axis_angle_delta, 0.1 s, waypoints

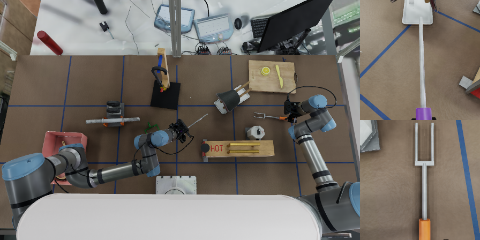R 500 -735 81, 1 7 -100, 99 -14 0, 44. L 386 -43 153, 28 -39 -88, -82 -58 0, 21. Camera 146 -32 1460, 23 0 -97, -1 -100 0

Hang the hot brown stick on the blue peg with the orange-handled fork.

right position: -0.1 0.1 -0.7; rotation: -0.17 0.05 0.98 0.4; gripper: 4.5
left position: 0.0 0.0 0.0; rotation: 0.67 0.66 -0.34 0.5; gripper: 0.0
